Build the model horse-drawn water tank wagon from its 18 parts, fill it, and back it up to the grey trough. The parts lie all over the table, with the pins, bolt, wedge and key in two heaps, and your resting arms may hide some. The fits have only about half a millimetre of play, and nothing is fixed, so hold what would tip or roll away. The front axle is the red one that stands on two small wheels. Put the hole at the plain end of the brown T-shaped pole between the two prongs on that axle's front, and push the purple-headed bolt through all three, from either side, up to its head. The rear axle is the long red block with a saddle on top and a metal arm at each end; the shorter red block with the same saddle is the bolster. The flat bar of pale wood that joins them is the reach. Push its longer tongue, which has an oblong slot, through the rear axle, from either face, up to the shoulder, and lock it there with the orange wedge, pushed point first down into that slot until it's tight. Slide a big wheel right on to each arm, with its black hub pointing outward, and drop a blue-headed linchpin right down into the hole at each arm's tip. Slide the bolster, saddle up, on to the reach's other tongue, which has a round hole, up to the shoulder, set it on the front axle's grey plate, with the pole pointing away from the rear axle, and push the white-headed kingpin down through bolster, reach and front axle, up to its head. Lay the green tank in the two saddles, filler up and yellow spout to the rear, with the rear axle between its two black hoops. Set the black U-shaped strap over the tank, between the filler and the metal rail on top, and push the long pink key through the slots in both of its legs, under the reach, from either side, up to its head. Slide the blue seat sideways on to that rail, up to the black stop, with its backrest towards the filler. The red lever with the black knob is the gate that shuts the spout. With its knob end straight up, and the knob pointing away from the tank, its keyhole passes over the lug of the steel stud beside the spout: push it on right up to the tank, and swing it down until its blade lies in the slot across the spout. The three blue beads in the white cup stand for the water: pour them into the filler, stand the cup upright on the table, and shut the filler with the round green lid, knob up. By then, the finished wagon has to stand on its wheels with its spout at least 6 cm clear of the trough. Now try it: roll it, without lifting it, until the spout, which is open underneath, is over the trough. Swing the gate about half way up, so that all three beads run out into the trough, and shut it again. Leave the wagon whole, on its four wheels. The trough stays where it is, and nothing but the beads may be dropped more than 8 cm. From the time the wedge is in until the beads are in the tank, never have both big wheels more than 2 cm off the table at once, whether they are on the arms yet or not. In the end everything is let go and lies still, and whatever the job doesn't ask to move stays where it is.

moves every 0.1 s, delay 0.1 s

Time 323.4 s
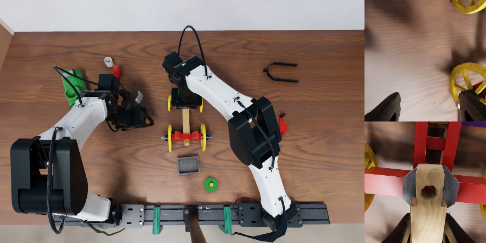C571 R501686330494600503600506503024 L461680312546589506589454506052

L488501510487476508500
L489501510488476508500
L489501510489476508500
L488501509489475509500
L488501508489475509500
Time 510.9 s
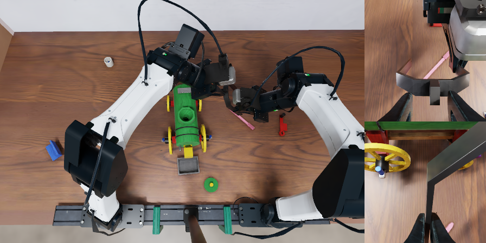C571 R541662319432573506502494600003 L526643332575566505499509400031

L507500497
L505500497
L503500499
hold
hold
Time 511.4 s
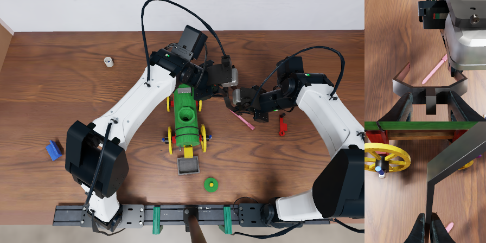C571 R541662319432573506502494600003 L528643331575566505498510401031

hold
hold
L500499500500500500470
L500499500500500500470
L500499500500500500491
L500499500500500500494
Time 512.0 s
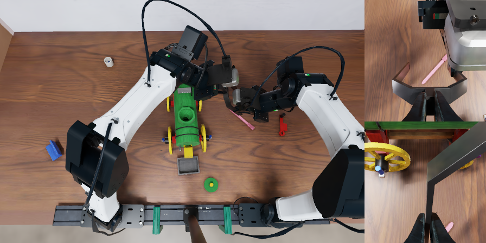C571 R541662319433574506502494600003 L528643331575566505498510400007

L500499500500500500494
L500499500500500500494
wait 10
R500500501500500500532
R500500501500500500532
R500500500500500500519
hold
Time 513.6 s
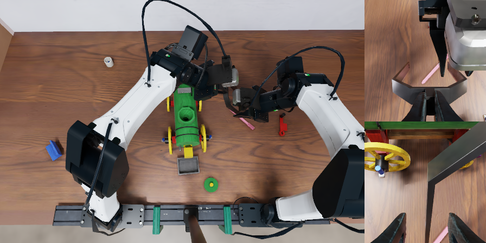C571 R541662319433574506502494600033 L528643331575566505498509400007

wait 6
R505496500
R509492500
R516483500
R523474504503501500500
R528475509505504500500
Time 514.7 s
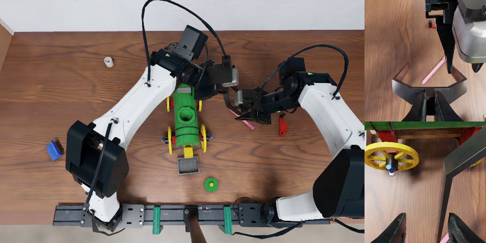C571 R544659316433574502503500600033 L528643331575566505498510400007

R529480511506505501500
R528499512505511502500 L499488499496494503494
R527515514505516503500 L497475499492488507494
R524528509502520505500 L496469500491483508494
R522534502497523508500 L496471502492480508494
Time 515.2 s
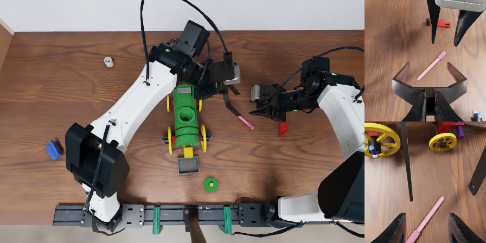C571 R555661321434573518517490598033 L527636329571570505504503400007

R514524500495518508500 L495485503493483507494
R514523497495519509500 L493486503493482507494
R516526498498522510500 L491486502491480508494
R513520495496518509500 L494490502494484506494
R511521490495518511500 L494490503494482507494
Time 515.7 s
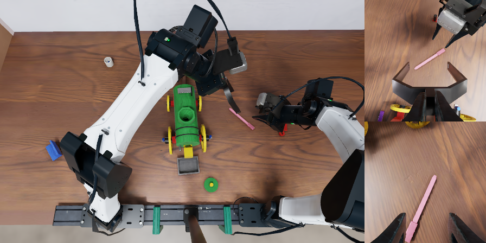C571 R562673321436569533539492592033 L525629328563577511522495403007

R513522492498520511500 L491491501492479508494
R515526485498523512500 L490487501493476509494
R513526481496524514500 L488486502494474509494
R509518483496519513500 L487489502494473509494
R505512486496515512500 L485491503495472508494
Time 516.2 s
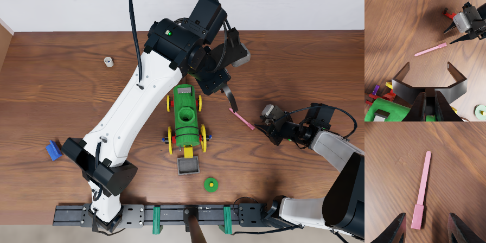C571 R568685315441563551563496577033 L521622325550585517547490413007

R502504493498509509500 L484493503495471508494
R501499497499506506500 L483493503496471508494
R501498500499503504500 L484493505498470507494
R502498500500502503500 L485493507500470505494
R502498500500502503500 L485494508502470504494
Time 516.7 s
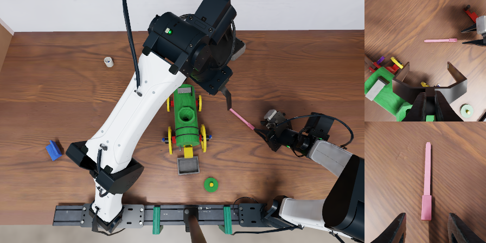C571 R568686313442561554568501573033 L516618323536589526573490432007

R502498500500502503500 L484495507502470504494
L481495504502470504494
L479494501503471504494
L476495498504472504494
L472496494503473504494
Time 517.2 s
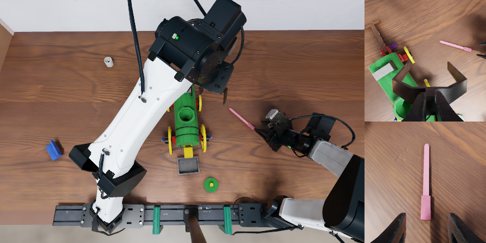C571 R568686313441559555569503572033 L512619322521591534591495458007

L470495492504474504494
L470494492505474504494
L471497493506475504494
L473499494507476503494
L475499496508478502494
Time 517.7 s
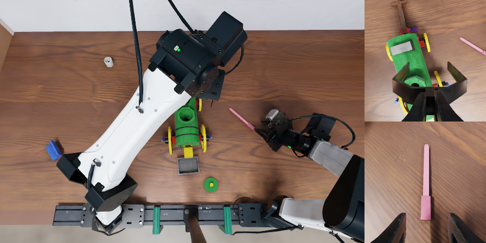C571 R568686313441559555570503572033 L504621317506592538599501483007

L477498497509480502494
L480498498509483501494
L482499499508485501494
L483500499507488501494
L485500499507490501494
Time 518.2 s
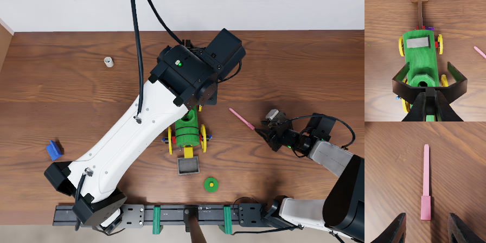C571 R568686313441559555570503572033 L500624316497590543600503500007

L487500499506492501494
L488500499506494501494
L489501499505495501494
L490502499505496501494
L491500499504496501494
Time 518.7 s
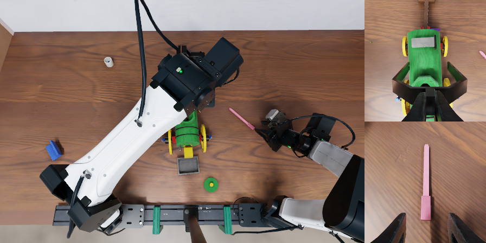C571 R568686313441559555570503572033 L499627316495589545600503505007

L491500499504497501494
L491501499504497500494
L491501499504497501494
L490499499504497501494
L491498499504497500494
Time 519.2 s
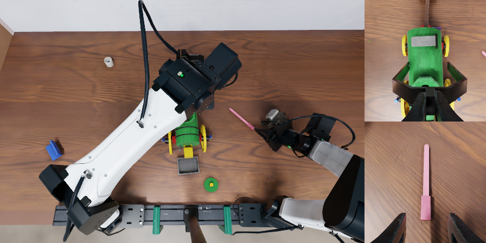C571 R568686313441559555570503572033 L499629316495589545600503505007

L492496499504497500494
L492495499504498500494
L493495499504498500494
L492495499504498500494
L493495499504498500494
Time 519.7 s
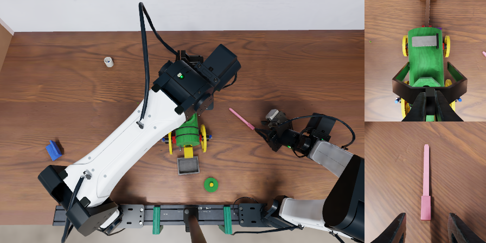C571 R568686313441559555570503572033 L499630316495589546600503505007

L493494499503498500494
L495496500502498501494
L497499500
hold
hold
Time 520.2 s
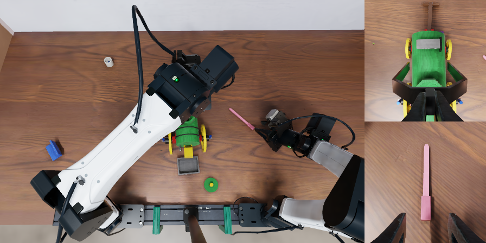C571 R568686313441559555570503572033 L497628315494587548600503508007

hold
hold
R496510503 L499505502498500499494
R493519507 L498508505497499498494
R490526505497500501500 L498511506496499498494
R488527502494500502500 L500512507495499497494
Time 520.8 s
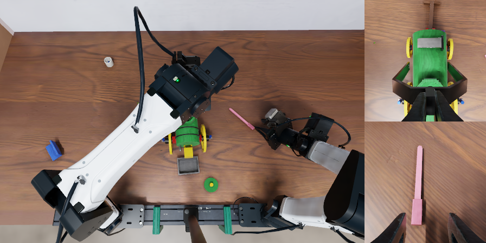C571 R568689316442558557569498572033 L497630315494588547600503508007

R490522501495501502500 L499513508495499498494
R492518501495501502500 L500515508494500498494
R493515499495501502500 L502517507494501499494
R494512500496500501500 L502519508494501499494
R495509500497500501500 L502521508493501500494
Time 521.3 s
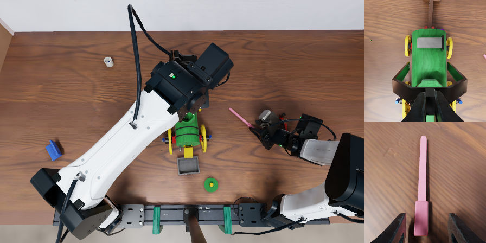C571 R566695317441558556570500572033 L497631316496589545600500509007

R495508499497500501500 L501522508493501500494
R496507499497500501500 L501524509492501500494
R496506498497500501500 L502526510492501500494
R496505499 L502529511491501500494
R496504499 L502531511491501500494
